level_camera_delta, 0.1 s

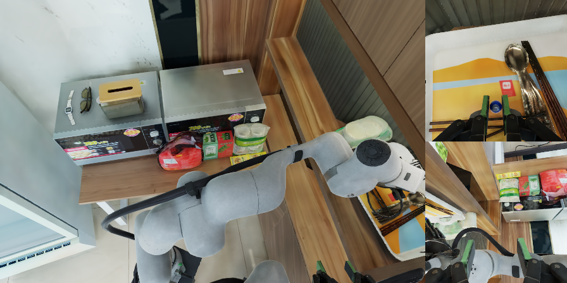R 286 713 86, 4 67 74, -100 4 2, 57. L 578 827 345, 61 79 10, 16 1 -99, 17. Camera 1331, 0 85 52, 100 0 0

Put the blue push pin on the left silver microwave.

R500500500500500500499 L489496499499500497484
